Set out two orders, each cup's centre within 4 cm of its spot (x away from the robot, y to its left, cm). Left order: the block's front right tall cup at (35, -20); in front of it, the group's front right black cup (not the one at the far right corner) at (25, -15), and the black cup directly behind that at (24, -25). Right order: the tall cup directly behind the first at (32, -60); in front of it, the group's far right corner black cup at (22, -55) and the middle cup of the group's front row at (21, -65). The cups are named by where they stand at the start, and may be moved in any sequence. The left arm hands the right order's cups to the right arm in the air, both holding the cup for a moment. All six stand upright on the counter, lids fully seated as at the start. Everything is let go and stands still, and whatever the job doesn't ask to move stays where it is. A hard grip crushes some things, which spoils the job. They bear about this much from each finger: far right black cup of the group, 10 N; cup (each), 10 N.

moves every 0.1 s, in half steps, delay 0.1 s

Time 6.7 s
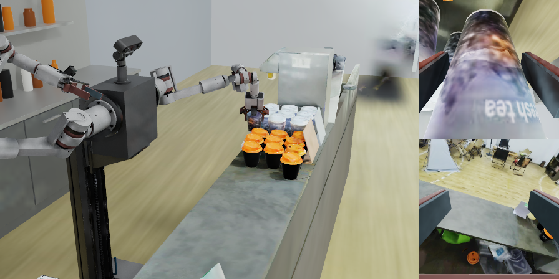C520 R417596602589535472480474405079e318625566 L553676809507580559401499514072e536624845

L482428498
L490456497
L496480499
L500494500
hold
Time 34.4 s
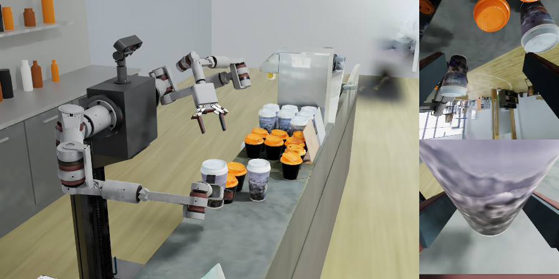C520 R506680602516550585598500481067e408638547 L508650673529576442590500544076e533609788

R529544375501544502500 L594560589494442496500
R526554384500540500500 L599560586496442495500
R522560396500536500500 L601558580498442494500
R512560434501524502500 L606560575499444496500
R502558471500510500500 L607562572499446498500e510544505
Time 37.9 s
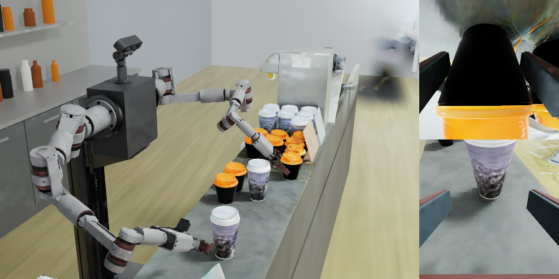C520 R496684544549550572583500444077e393640544 L583703708571570492511500599071e540636800

L498486494500500500507
L496474489
L490458465
L485444446
L486452450
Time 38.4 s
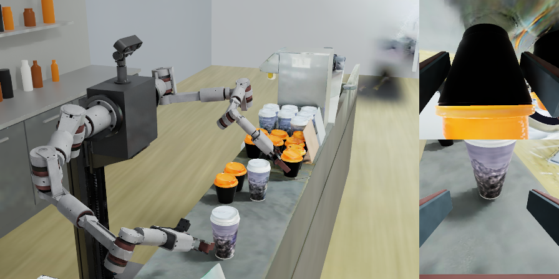C520 R496684544549550572583500444077e393640544 L582698705571571494510499600070e539634797

L491468463
L496486482
L499496496
hold
hold
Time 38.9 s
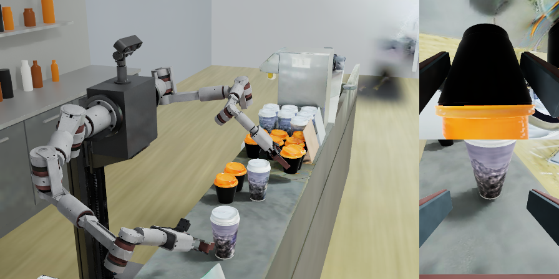C520 R496684544549550572583500444077e393639544 L581692699571570493510499599070e538630790

R500488511498498501500 L483494495500506500500
R500476519499494503500 L468486493500510500500
R498448543497486503500 L435470485500522500500
R499424562494482502500 L405456479500532500500
R498406577494476500500 L389448474498536501500
R498400582494474502500 L380444473500540500500
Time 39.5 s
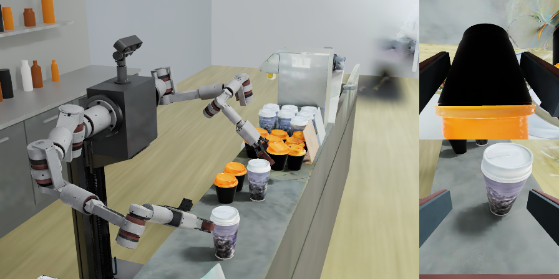C520 R496672554539553575588500453077e394635544 L564686694568571480530499596070e538626792

R498406590492472503500 L378446463500542500500
R497416592490470502500 L384452455498542501500
R497432599489466500500 L387464439500544500500
R497444605490464502500 L392472424500544500500
R497462610488462502500 L398484407500544500500
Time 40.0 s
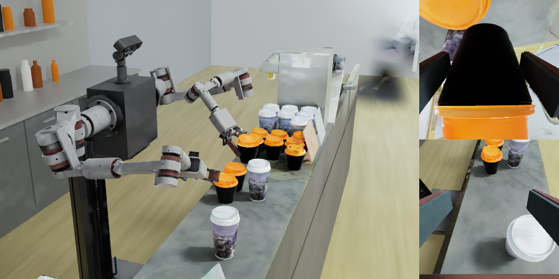C520 R494650579516560579598500481077e404625547 L533674682554571455564499577070e536620791

R498474611487460500500e563464526 L408492397500544500500
R496498601491466499500e545474520 L415500393500544500500
R497516592493474498500 L418502389498544501500e482518445
R497524563496486499500 L418504389500542500500
R496524536 L418504389500542500500
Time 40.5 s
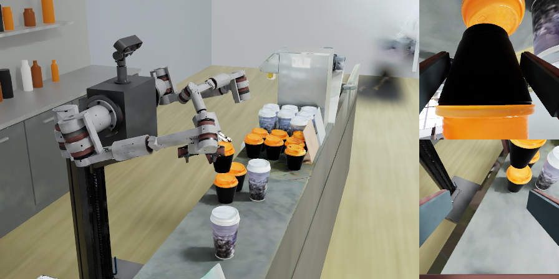C520 R494648605493567574600499510077e417620551 L509672653531571437590499543070e532620778

R497514514 L427500397498540501500
R499504503 L430502406500536500500
L450502433501524502500
L468502458501516502500
L487500481500506500500
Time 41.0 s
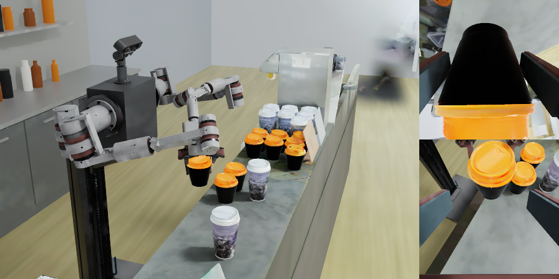C520 R493651609492567574599499511077e417621551 L491673630509571430599499512070e525623764

L496500495e497488499
Le499488503
hold
hold
hold
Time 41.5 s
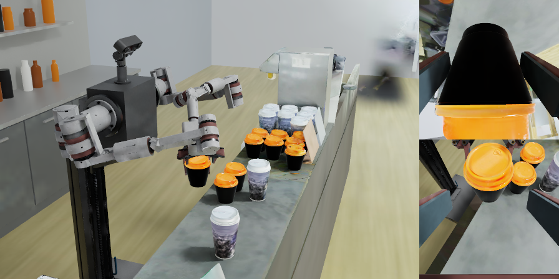C520 R493651609492567574599500511077e416622551 L490672628508571430599499511070e524622763

hold
R498518507
R497536514
R494562530
R493580541
R492570543
R492554543
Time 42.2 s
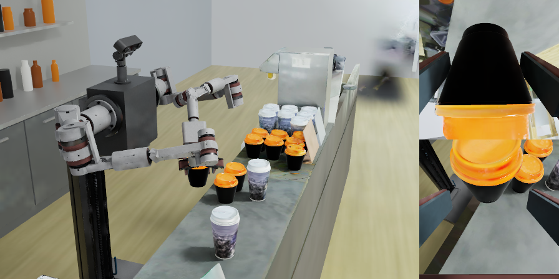C520 R492666617492567574599500511077e414626549 L490672628508571430599499511070e524622763

R491544541
R493538541
R495532534
R493526528
R495514517500500500495
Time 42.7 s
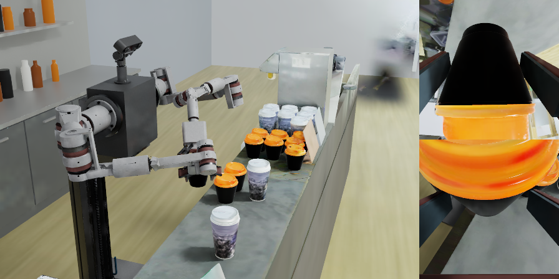C520 R491675627492567574599499511077e413630549 L490672628508571430599499511070e524622763

R499504504500500500495
R500502500500500500495
R500502500500500500495
R500500500500500500495
R500500500500500500495
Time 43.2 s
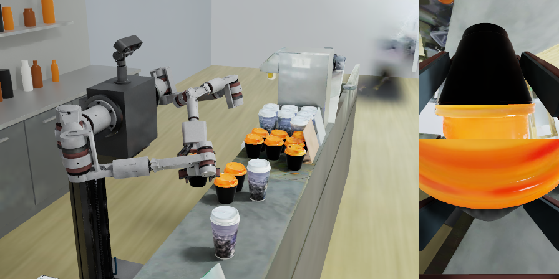C520 R491676627492567574599499511070e413630549 L490672628508571430599499511070e524622763

R500500500500500500495
R500500500500500500495
R500500500500500500495
R500500500500500500495
R500500500500500500495
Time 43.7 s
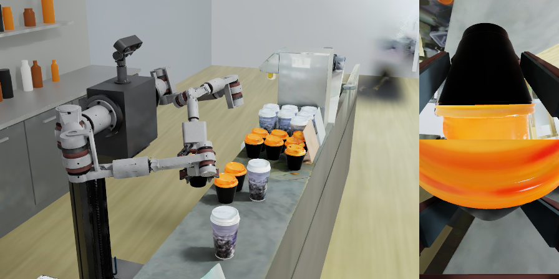C520 R491676627492567574599499511066e413630549 L490673629508571430599499511070e524622763

R500500500500500500508
hold
hold
hold
L500498500500500500514
L501498502500500500508
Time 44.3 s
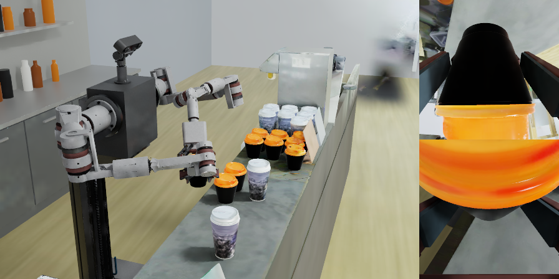C520 R491676627492567574599499511066e413630549 L490673629508571430599499511071e524622763

L501500502500500500506
hold
R501500491 L500490511
R502500482 L499478522
R504500463 L495466534
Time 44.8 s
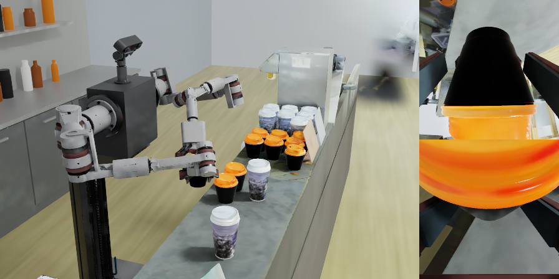C520 R491676627492567574599499511066e413630549 L489672630508571430599499510077e525620764

R506500447 L495454544
R507504430500510500500 L499432568500498500500e516444556
R506506417500520500500 L500416589500494500500e517432570
R500516434500544500500 L528436601497470499500
R493524458500562500500 L553464606497448499500
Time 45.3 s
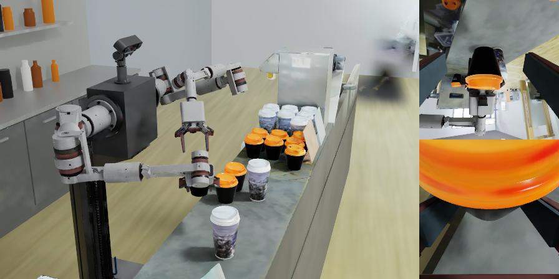C520 R493677610502567574600499498066e405630547 L489657648512571431599500517077e528609775

R478530461501572502500 L570492605501436497500
R478530461501578502500 L578510597501428497500
R479536452500574500500 L575520596501426497500
R484540449500568500500 L570520600501426497500
R493560439500546500500 L564524607501426497500
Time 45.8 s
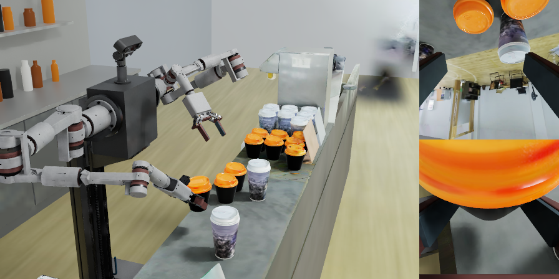C520 R491685598549566557576500435066e367629544 L510656676552571453567501575077e525597780

R503576431500524500500 L561528610499426498500
R503582454501514502500 L553534617500428500500e493506481
R498576484 L546536622502428499500e501518485
R497552497 L538542624502430499500
R498530501 L532544624502432499500
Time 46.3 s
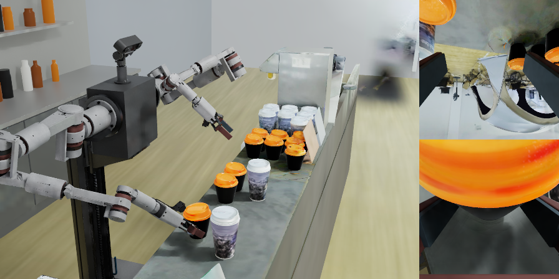C520 R491703587558566547563500422066e359629546 L525665708571570498502501600077e522595776

R500512500 L528542626501434502500
L526544627501434502500
L526542620502438499500
L522538609502444499500
L516528579501460502500
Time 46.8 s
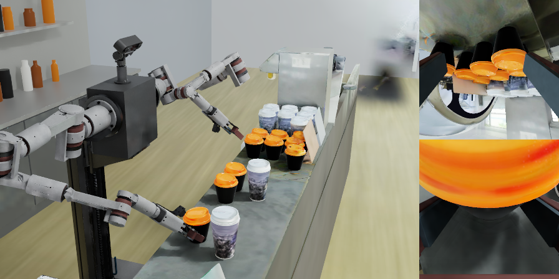C520 R491706587558567547563500422066e359630545 L531676740560570540444501583077e527602780

L509518550501474502500e520528527
L504508524500488500500e513520512
L501504504
hold
hold
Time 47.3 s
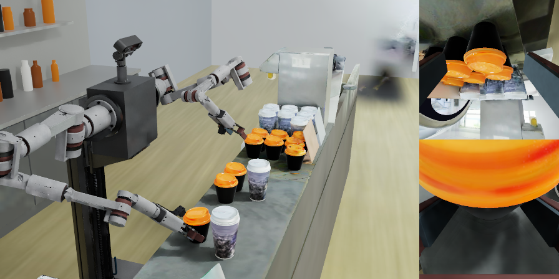C520 R491706587558567547563500422066e359630545 L533680750551570550431500572077e531607785

R500500500500500500514 L510514509
R500500500500500500512 L519528519
R500500500500500500510 L536550534
L548568544
R492490495 L542566545
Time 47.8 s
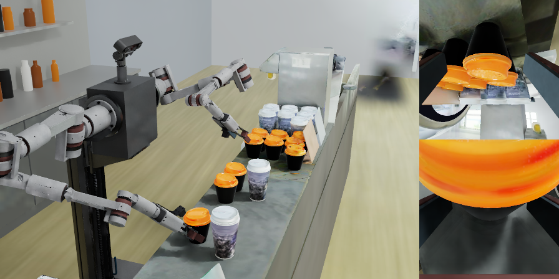C520 R491706587558566547563500422077e359630546 L539687754552570549431501572077e534611790

R485482488 L535554538
R477472478 L531546533e518544538
R470464475 L528540530e515544537
R456446461 L522536526
R444430450 L519530523
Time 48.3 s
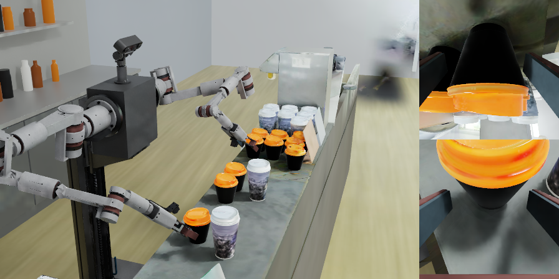C520 R484700583557567548563501423077e353629547 L548700762552570549431501572077e539621800

R443428448 L509516514500500500495
R444432450 L502504506500500500495
R463450462 L500500500500500500495
R479468476 L500500500500500500495e503518501
R490486491 L500500500500500500495e503518503
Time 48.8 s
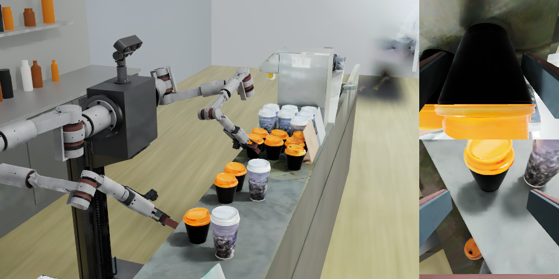C520 R471684572558567547563500422077e340627552 L550703765552570549431500572072e539623803

R497498497 L499502498501500502495
L502500499500500500495
L500500500500500500495
L500500500500500500507
L496486495
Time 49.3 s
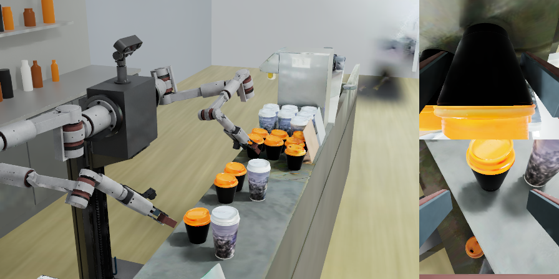C520 R471683571558567547563501422077e339627553 L550703765552570549431500572071e540624802

L491472493
L474458475
L460446461
L468458465
L477470472e494500470
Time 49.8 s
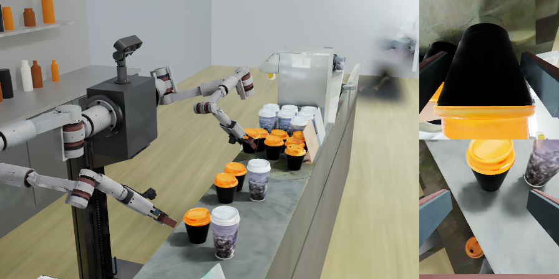C520 R471683571558567547563501422077e339627553 L544694760551570549431500572071e538621798

L489486487e499508485
L496498495
hold
hold
R505486507500494500500 L496494484500508500500
R510470516500490500500 L492488467500516500500
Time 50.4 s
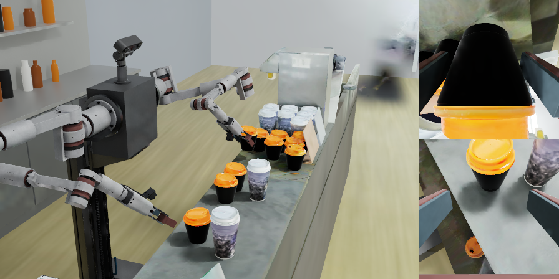C520 R470682571557567548564501423077e343627551 L542691757552570548432500573071e537619793

R522436532500478500500 L482476428500532500500
R529410545500466500500 L473464397500548500500
R541394555499456498500 L467456380500556500500
R546390562499452498500 L465454372499560498500e474478446
R553400570499444498500 L463454369499562498500e477480455
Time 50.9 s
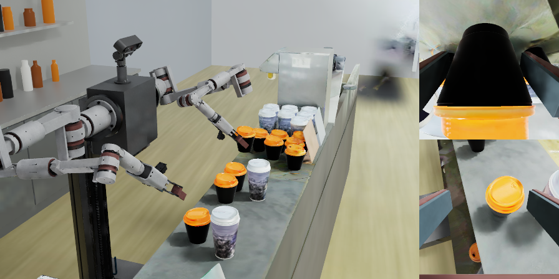C520 R476663582541567562583501444077e361627546 L536683734566571526464499593071e533614783

R559414575499436498500 L461456369500560500500
R562442573499434498500 L460458370500560500500
R561462569501434497500e695466538 L455464369497562499500
R547492566500450500500e646474541 L449474372497562499500
R534514558498466501500 L447482377500562500500
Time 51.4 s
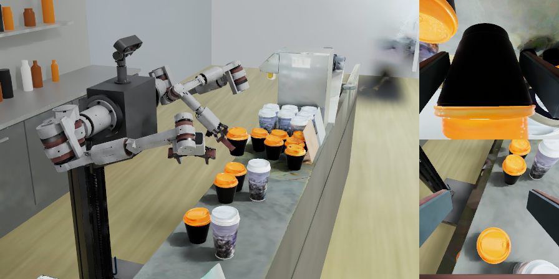C520 R490646600502567574600499498077e406622547 L525674698569571485522499597071e528609775

R515524548501480502500 L441490372500564500500
R504526535 L440496375500562500500
R497516516 L438502376500562500500
R497504503 L437502378498562501500
L438502380498562501500
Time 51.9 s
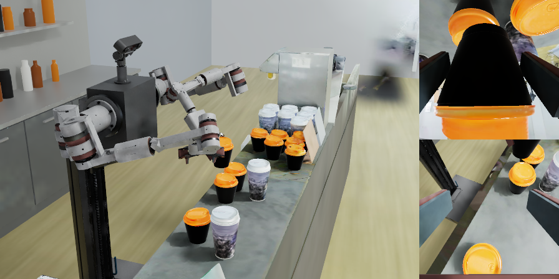C520 R493650608492567574599500511077e417622551 L509672663547571448575499566071e527611772

L439502377500562500500
L442502385501556502500
L444502393501552502500
L463502426500536500500
L477502453499522503500
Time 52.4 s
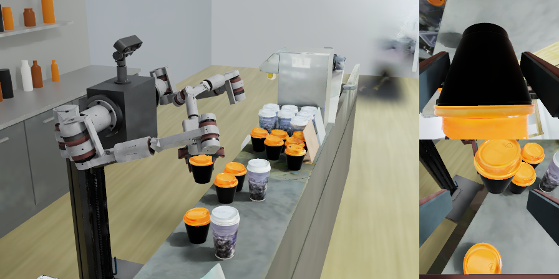C520 R493650608492567574599500511077e417622551 L493672633514571431598498518071e525618766

L491502480500510500500
L498500494
hold
hold
hold
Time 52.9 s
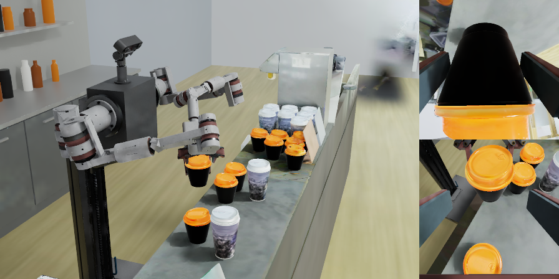C520 R493650608492567574599500511077e417622551 L491673629508571430599499511071e524619763

hold
R500514506
R500526513
R497550522
R496570531
R493570539
R491560541
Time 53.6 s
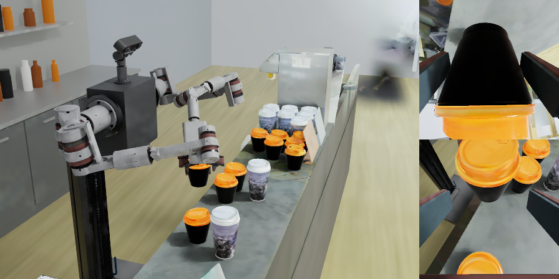C520 R493661614492567574599500510077e415626550 L491673629508571430599499511071e524619763

R493548539
R493536534
R494532532
R494532532
R495526527
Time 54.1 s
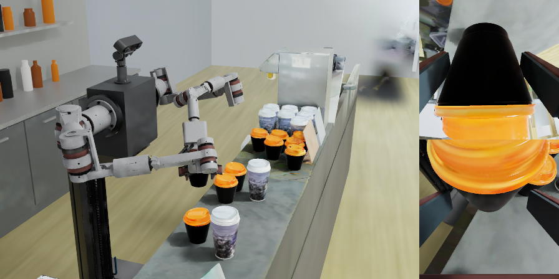C520 R492673625492567574599500511077e414631549 L491673629508571430599499511071e524619763

R495522523
R498512513500500500495
R499504504500500500495
R500500500500500500495
R500500500500500500495
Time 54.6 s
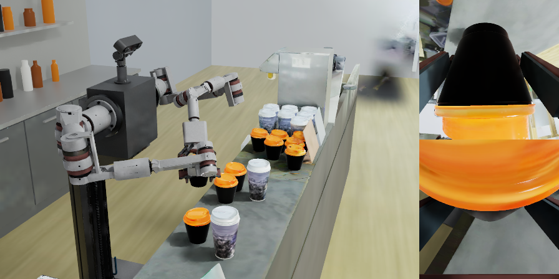C520 R491676628492567574599500511073e414632549 L491673629508571430599499511071e524619763

R500500500500500500495
R500500500500500500495
R500500500500500500495
R500500500500500500495
R500500500500500500495
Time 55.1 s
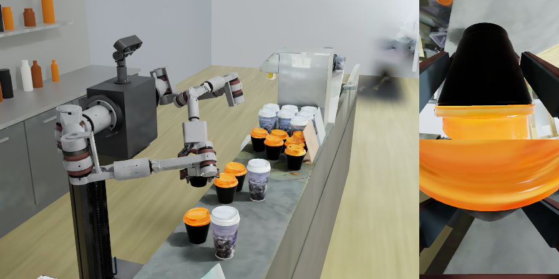C520 R491676628492567574599500511066e414632549 L491673629508571430599499511071e524619763

R500500500500500500495
R500500500500500500495
R500500500500500500508
hold
hold
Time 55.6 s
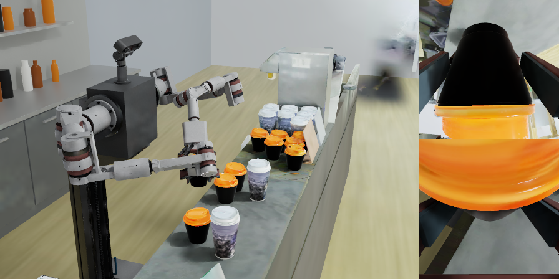C520 R491676628492567574599500511066e414632549 L491673629508571430599499511071e524619763

hold
L500500500500500500514
L500500500500500500508
L500500500500500500506
hold
R501500491 L499490509
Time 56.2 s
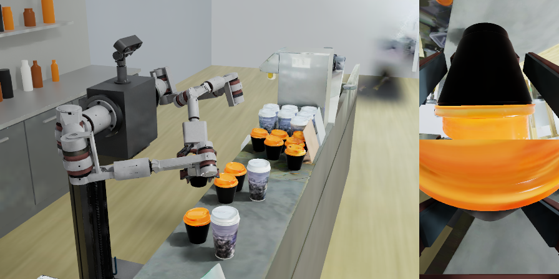C520 R491676628492567574599500511066e414632549 L491673629508571430599499511077e524619764

R502500482 L499482520
R504500463 L498468529
R506500447 L498460537
R505500413500508500500 L496442554
R499498386500516500500 L493428570e515444560
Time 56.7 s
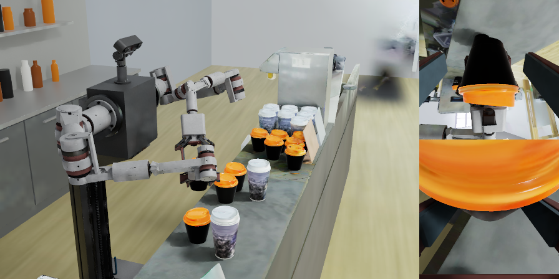C520 R492677618492567574599500510066e411632548 L489666636508571431599499510077e526615768

R480498369500536500500 L494422572e514440563
R466498364500552500500 L496424572
R455498357500556500500 L497446550
R456496361500556500500 L499466528
R458506366500554500500e374482503 L498484511
